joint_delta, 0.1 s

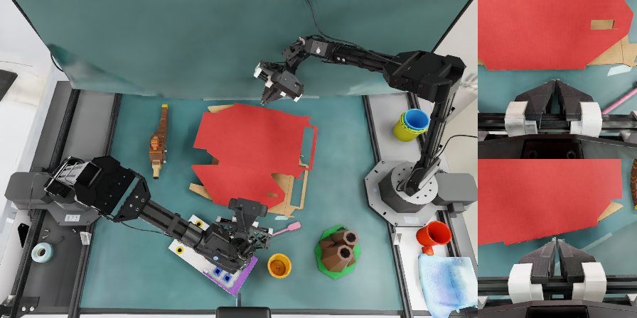R joints -47 21 4 36 61 -139, 271 -72 98, -25 49 -84, 32 86 40, 0. L joints -25 42 -11 42 76 -119, -81 -13 15, 65 -13 -75, -22 -97 -3, 0. Camera -304 -1 906, 42 1 -91, 0 -100 -1

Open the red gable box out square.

R502512518508484487500 L510495505509496490500
